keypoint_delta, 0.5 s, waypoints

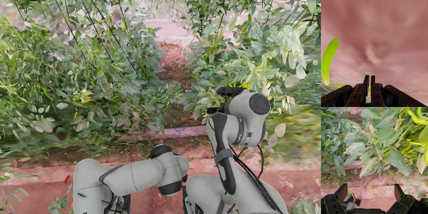R 301 781 474, -3 89 45, 100 4 -2, 88. L -44 1494 352, -64 74 23, -32 1 -95, 7. Camera 1509, 2 84 54, 100 -2 0

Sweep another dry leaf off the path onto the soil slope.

R500500500495500500504500500 L521500491502502503500502494
